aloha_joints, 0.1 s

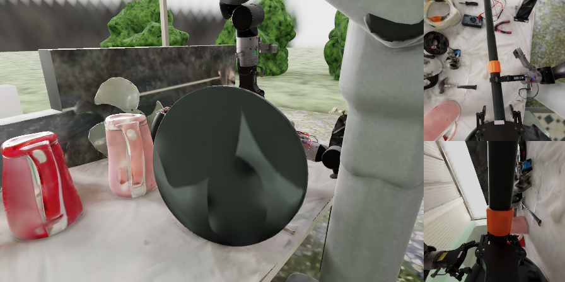R joints -34 7 -24 -104 101 -16 30, 364 -107 176, 99 7 10, 8 21 -98, 44. L joints -125 9 125 -98 -98 50 -24, 350 -37 275, 1 -14 -99, -100 -5 0, 68. Camera -23 659 473, 55 -76 -35, -81 -59 -1
[-2.189, 0.152, 2.180, -1.709, -1.706, 0.871, -0.426, 0.97, -0.589, 0.123, -0.414, -1.816, 1.762, -0.277, 0.521, 0.62]

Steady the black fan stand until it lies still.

[-2.203, 0.137, 2.197, -1.712, -1.717, 0.869, -0.424, 0.97, -0.589, 0.115, -0.428, -1.807, 1.750, -0.286, 0.540, 0.00]
